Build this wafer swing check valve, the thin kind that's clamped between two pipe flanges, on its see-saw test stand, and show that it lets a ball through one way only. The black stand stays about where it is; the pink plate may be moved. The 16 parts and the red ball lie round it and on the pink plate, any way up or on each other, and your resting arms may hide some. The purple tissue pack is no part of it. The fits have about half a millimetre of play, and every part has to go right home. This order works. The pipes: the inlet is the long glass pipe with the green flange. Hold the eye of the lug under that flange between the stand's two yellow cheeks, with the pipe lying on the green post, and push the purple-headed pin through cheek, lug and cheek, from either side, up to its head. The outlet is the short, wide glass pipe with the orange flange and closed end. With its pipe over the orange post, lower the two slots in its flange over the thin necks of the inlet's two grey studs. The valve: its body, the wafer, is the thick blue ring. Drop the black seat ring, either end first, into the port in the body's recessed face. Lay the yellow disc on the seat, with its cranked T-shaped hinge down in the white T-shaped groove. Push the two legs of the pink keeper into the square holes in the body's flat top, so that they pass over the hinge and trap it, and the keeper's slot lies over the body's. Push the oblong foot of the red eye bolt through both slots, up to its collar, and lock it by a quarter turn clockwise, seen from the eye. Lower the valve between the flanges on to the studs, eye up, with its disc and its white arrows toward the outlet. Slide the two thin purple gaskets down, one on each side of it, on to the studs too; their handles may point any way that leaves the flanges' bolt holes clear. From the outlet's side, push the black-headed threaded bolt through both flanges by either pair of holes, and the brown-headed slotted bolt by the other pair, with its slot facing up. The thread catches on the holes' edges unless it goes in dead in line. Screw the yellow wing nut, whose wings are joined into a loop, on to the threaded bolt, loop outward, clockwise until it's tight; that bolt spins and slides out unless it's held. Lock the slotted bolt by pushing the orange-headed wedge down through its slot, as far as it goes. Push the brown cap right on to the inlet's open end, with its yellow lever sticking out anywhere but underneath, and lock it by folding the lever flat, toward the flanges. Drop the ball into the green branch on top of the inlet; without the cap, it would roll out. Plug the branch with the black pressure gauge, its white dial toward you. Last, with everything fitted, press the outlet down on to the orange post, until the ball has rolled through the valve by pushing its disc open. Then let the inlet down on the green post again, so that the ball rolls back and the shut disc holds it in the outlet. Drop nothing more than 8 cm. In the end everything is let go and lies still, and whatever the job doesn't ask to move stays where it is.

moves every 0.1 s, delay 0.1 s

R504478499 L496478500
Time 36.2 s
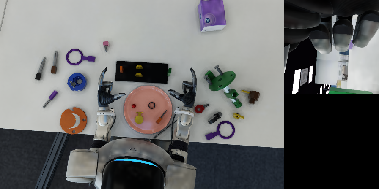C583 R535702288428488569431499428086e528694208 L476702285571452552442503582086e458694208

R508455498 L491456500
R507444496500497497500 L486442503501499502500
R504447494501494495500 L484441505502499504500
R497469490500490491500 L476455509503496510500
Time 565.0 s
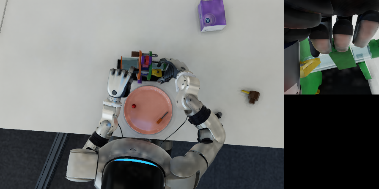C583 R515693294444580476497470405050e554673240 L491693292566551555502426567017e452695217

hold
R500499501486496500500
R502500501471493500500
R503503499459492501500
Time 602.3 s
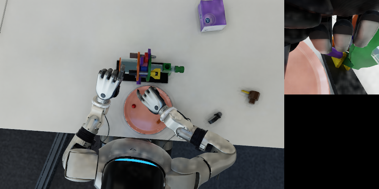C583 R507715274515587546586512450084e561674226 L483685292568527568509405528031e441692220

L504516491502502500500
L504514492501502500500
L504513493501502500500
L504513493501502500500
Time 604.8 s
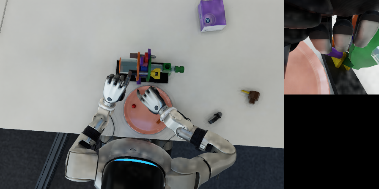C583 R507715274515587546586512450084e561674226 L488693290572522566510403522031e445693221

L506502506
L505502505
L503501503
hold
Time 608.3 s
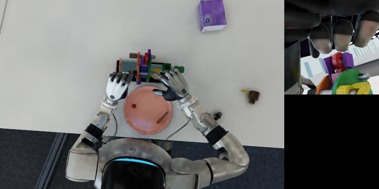C583 R509679284425562521522554418047e566665224 L490694292571523566510403523017e446694223

R500488530485516503500
R501493529486516503500
R502497524490513503500
R503500520493509504500
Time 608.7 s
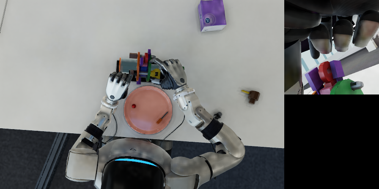C583 R508676294426563522504538407045e564666230 L490694292571523566510403523017e446694223

R502501517496507505500
R502500516497505505500
R502499514498505504500
R502498513499504504500
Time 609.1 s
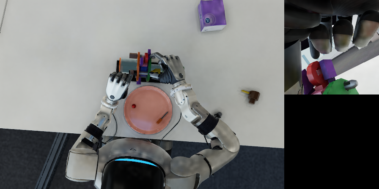C583 R508678298425561523497532405045e561668233 L490694292571523566510403523017e446694223

R501498513499504504500
R502497513500504504500
R501496512500504504500
R502495509500503503500
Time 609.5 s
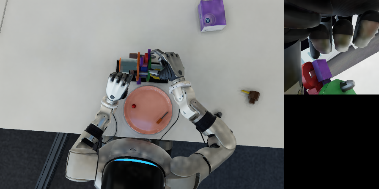C583 R508679301423560524493530405045e560670235 L490694292571523566510403523017e446694223

R502494507
R502494505
R501494504
R500494504
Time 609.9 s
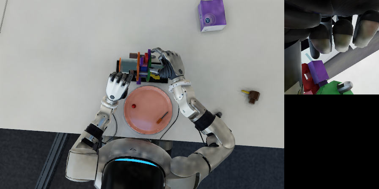C583 R508679302423559525491529405045e559670235 L490694292571523566510403523017e446694223

R500494503
R501495503
R500497501
R500498501
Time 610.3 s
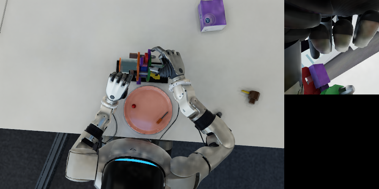C583 R508678302423558526491530405045e559670236 L490694292571523566510403523017e446694223

hold
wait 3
R496502501501500500500
R493504502
R493505502502499500500
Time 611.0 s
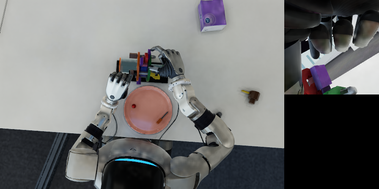C583 R507678303422557526490530405045e559670236 L490694292571523566510403523017e446694223

R494507502
R495506502
R494506501
R494506502
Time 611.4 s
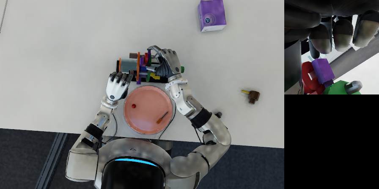C583 R505680304421556526491531405045e557672238 L490694292571523566510403523017e446694223

R494507502
R496506502
R498504500
R499502500
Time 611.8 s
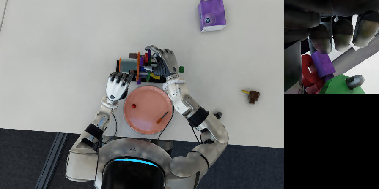C583 R503681304421556526491531405045e556673238 L490694292571523566510403523017e446694223

R500502500501500498481
R499502499501500498481
R500502499500500498493
R500503499
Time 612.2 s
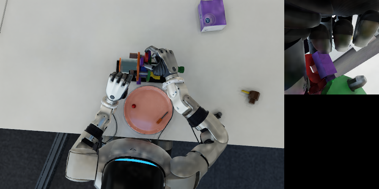C583 R503680304422556526491532406032e556673239 L490694292571523566510403523017e446694223

R500503499
R501503499
R501503500499500499506
R501502500
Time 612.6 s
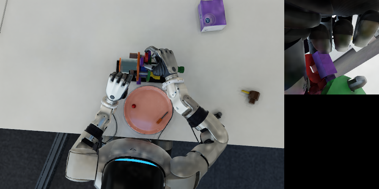C583 R503681304422557527491532406032e555673238 L490694292571523566510403523017e446694223

R501502500
R501502500
R501502500
R501502500
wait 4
R500501498503501500500
R500501496506501500500
R500501494508501500500
R500500493509501500500
R500501493509501499500
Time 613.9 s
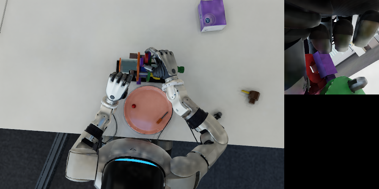C583 R503680303422555531490539408032e556674237 L490694292572523566510403523017e446694223

R500501493509500499500
R500501493509500499500
R500501493509501500500
R500501496506501500500
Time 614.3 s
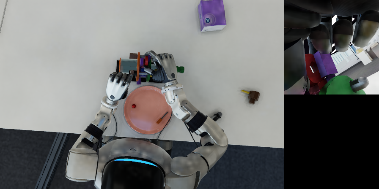C583 R503680301423552537491549413032e556675235 L490694292572523566510403523017e446694223

R500501498
R500501499500500500514
R500501499500500500514
R500500499500500501508
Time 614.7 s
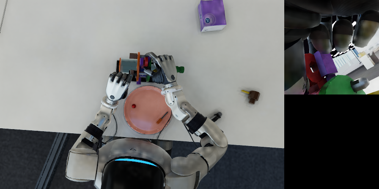C583 R503681300423551539491551414038e556676234 L490694292571523566510403523017e446694223

hold
hold
hold
R505495498
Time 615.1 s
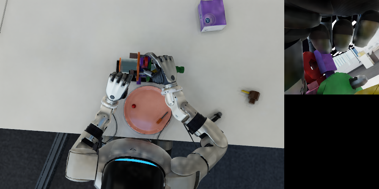C583 R503681300423551539491551414039e556676234 L490694292571523566510403523017e446694223

R510492496
R513489494
R516487495
R512490497 L498500501
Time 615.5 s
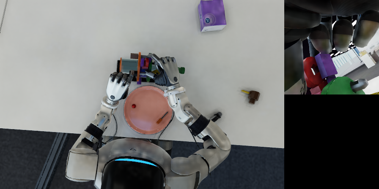C583 R506680298423551539491551415039e558674232 L490694292572523566510403523017e446694223

R502492498
R496492499
R497493500
R497493500
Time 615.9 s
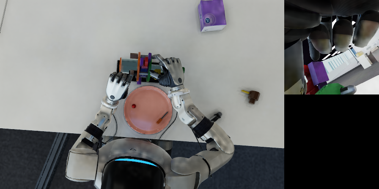C583 R508679298424552539490550414039e560673230 L490694292572523566510403523017e446694223

R497493500
R497494500
R498495500
R499497500
R499498500
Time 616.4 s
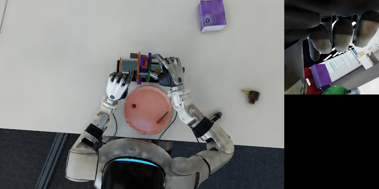C583 R508678298423551539490551415039e560673230 L490694292572523566510403522017e446694223

hold
hold
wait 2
R513494496502503496500 L501500500
R527488492504506492500 L502500500501501500490
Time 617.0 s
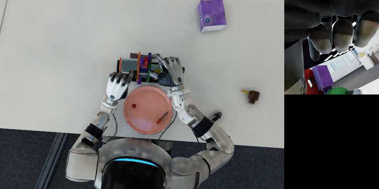C583 R508677297424551540490552415039e560673230 L490694292572523566510403522017e446694223

R530486491504507492500 L503500500
R528489490506509491500 L503501499496502500490
R527492488508511489500 L503501499492501500490
R525498488509512487494 L503500499487501500490
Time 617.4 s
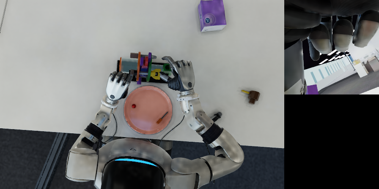C583 R518674294433555549488557419039e565668225 L490694292572524565511403523017e446694223

R519500489511512486494 L502500499485500500490
R511508490512512486493 L502500498484500501490
R506515489512512485495 L502500498484499501490
R498523490512512486500 L502500499484499500490
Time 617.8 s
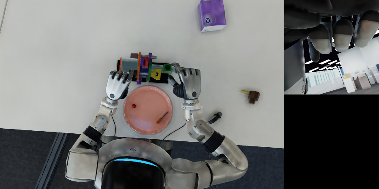C583 R523674290449557565486568428034e566668220 L490693292571535561512409539017e445693221

R493527490511512486500 L502501499484499500490
R494522493507508490500 L502501498489500500490
R495520495505506491500 L502501498492500500490
R493518496504504493500 L502501498493500500490
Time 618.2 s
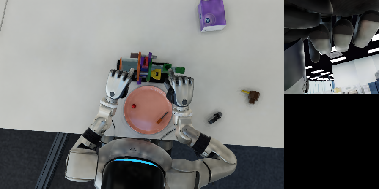C583 R521681288464553576486578439033e561675220 L490693292570545556512416552017e445693220

R490518496503504494500 L502501498494500499490
R493516496502503494500 L502501498495500499490
R494514496501502495500 L502501498495501499490
R495513496501501496500 L502501498496501500490
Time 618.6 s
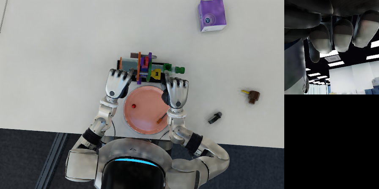C583 R518685287470551580488581443033e557680221 L490693292569548554511419557017e445693220

R494512496501501497500 L502501498496501500490
R494511496501501496500 L502501498496500500490
R494511496501501496500 L502501498496500500490
R495509496501501497500 L502501498
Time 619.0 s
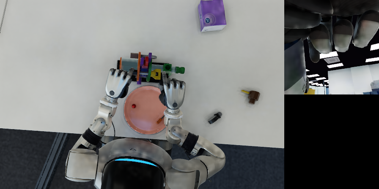C583 R516687287472551582488583445033e555682222 L490693292569550552511421560017e445693220

R497507496 L502501498
R498505496 L503501498
R498505496 L503501498
R498504496 L502501498
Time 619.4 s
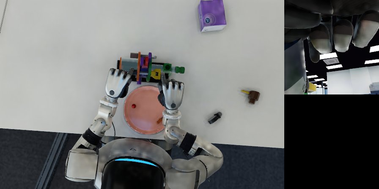C583 R516688287474550583488583446033e554683222 L490693292569550552511422561017e445693220

R498504496 L502501499
R498503497
R499502499
hold
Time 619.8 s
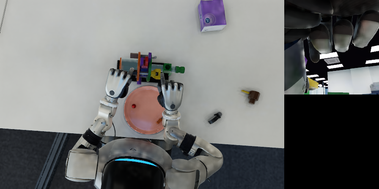C583 R515689286474550582490583446033e554683221 L490693292569550552510422562017e445693220

hold
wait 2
R498503504503500500500
R497506507505500500500
R498505507505500500500
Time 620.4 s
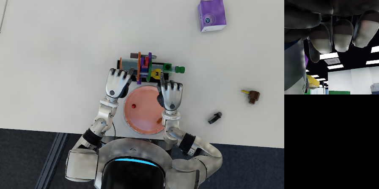C583 R515690287474549583490584447033e553683222 L490693292569550552511422562017e445693220

R500504508504500500500
R500503508
R499503509502500501500
R500503508
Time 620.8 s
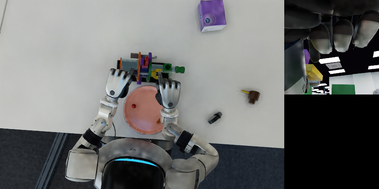C583 R514692289474545585491587451033e551685223 L491693292569550552511422562017e445693220

R500503509
R500502507
R501501505
R501500503
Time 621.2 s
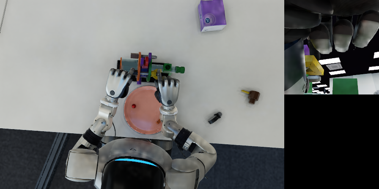C583 R513693291473545585491587452033e550686224 L491693292569550552511422562017e445693220

R501499503500501501469
R501498502500501501469
R501500502499501501494
R502502501
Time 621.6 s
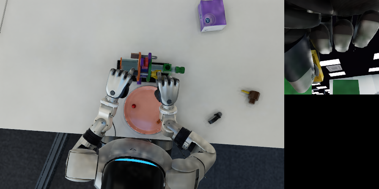C583 R513692291473543586490588453006e550686225 L491693291569551551511422562017e445693220

R502502501
hold
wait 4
R501501500492500500497 L499500500502500500490
R501501500485499500497 L499499500504500500490
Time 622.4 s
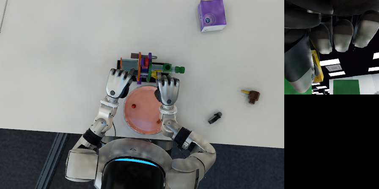C583 R513692291473544586490587452006e550685225 L491693291569551551511422562017e445693220

R501500499480498500497 L499500500505501500490
R501500499479499500497 L499500500506501500490
R501501499479499501497 L499500500506501500490
R502501499479499501497 L499500500505500499490
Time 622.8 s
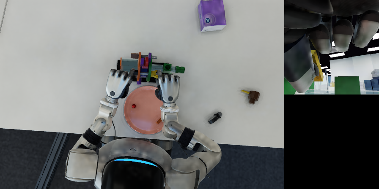C583 R513692292470562573491574434006e553682227 L491693292570547554511419557017e445693220

R502501499479499500497 L500500500505500500490
R502501499479499500497 L500500500505500500490
R502501498479499500497 L500500500506501500490
R503501498479499500497 L500500500506501500490
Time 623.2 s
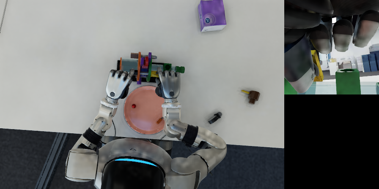C583 R512692292468577555492555417006e556678231 L491693292570544556511415552017e445693220

R503501498479499500497 L500500500506501500490
R503501499479500500497 L500500500505500500490
R503501499479500500497 L500499500506500500490
R503501499479500500497 L500500500506500500490
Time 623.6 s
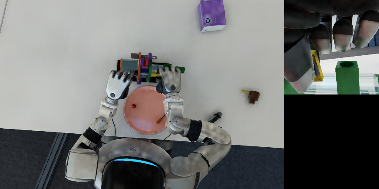C583 R512693292467589533493532406006e557672236 L491694292571540558511412547017e445693220

R503501499479499501497 L500500500506501500490
R503502499479499501497 L500500500505501500490
R503501500479499501497 L499499500505500500490
R503501500479499500497 L499499501506500500490
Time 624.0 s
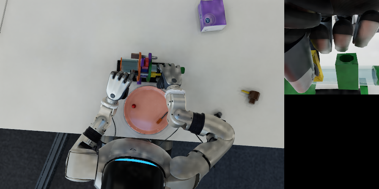C583 R512693292465594506496505400006e558665242 L491694291572536560511409540017e445693221

R503501500479499500497 L500499501506500500490
R504501500479499500497 L500499501506500500490
R503501500479499501497 L499499501506500500490
R503501500479500501497 L499499501506500500490
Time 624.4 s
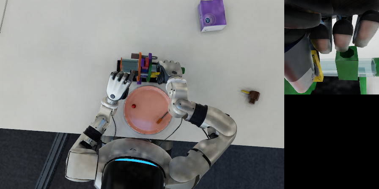C583 R512693293465592481498479402006e557660246 L491694291572532561511407534017e445693222

R503502500486500500497 L499499501504500500490
R503501500493500500497
R503501500
R503501500
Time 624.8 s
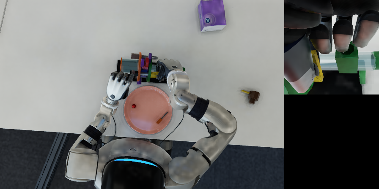C583 R512693293464589471499468405006e556657248 L491694291573530562511406532017e445693222

R503501500
R503501500
R503501500
R503501500
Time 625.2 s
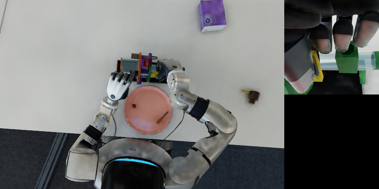C583 R512693293464589470500468405006e556657248 L491694291573530562511406532017e445693222

R502500500
R502500500
R502500500
R502500500
R502501500
R502500500
R502500500
R502501500493501499497
R502501500487500500497
R502501500482499501497
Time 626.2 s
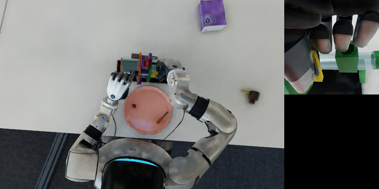C583 R512694293465587465500462408006e555656249 L491694291573530562512406531017e445693222

R502501499481499501497
R502502499480499501497
R502502498480499501497
R502502499487499500497
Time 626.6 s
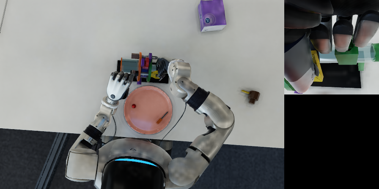C583 R512694293465578448501445417006e552654252 L491694291573530562512406531017e445693222

R502502499493500500497
R502502499
R502502499
R502502499
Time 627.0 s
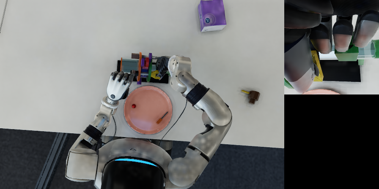C583 R512694293464573442502439421006e551653253 L491694291573530562512406531017e445693222

R502502499
R502502499
R502502498
R502502499
R502502499
R502502499
R502502499
R502502498
R502502499
R502502499
R502502499 L499500500500499500515
R502502499 L499500500500499500515
R502502499 L499500500500499500511
R502502499 L506502497499503500500
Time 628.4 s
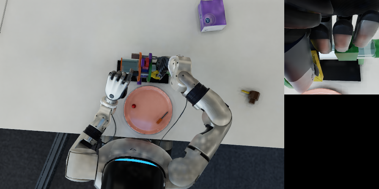C583 R512694293464573442502438422006e551653253 L489693292571529565511405530024e445693222

R502502499 L506502497499503500500
R502502499 L506502497499503500500
R501502499 L505502498
R501502499 L504502498492501500500
R501502499 L504501498485500500500
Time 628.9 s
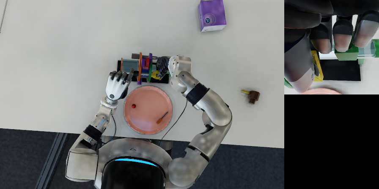C583 R513694293464573441502438422006e551653253 L490694292571530563511406532024e445693222

R501502499 L503499499481499500500
R501502499 L502497499480498500500
R501502499 L501497499480498500500
R501502499 L500497499480498500500
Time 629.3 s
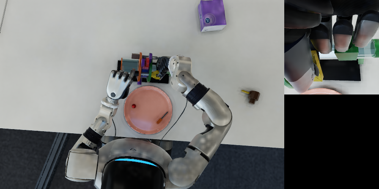C583 R513694293464573441502438422006e551653253 L491694292569545556513415552025e445693220

R501502499 L500497499480498500500
R501502500 L501497499480498499500
R501502500 L501497500480498499500
R501502500 L501496500480498499500
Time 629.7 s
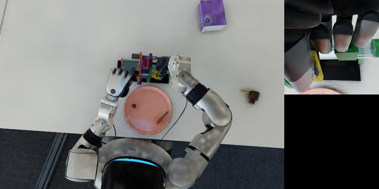C583 R513694293464573441502438422006e551653253 L491695291567561542512434575025e446694221

L500495500481498500500
R501502499 L499495500482498500500
L499496500481497500500
L498496501481497500500
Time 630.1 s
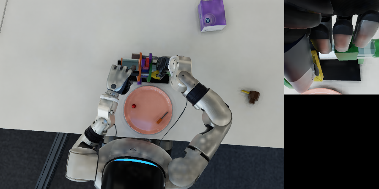C583 R513694293464573441502438422006e551653253 L492694290566570526512455589025e448694226

L498496501481497501500
L497497501481497501500
L497497501488497500500
R501502499 L497498502495497500500
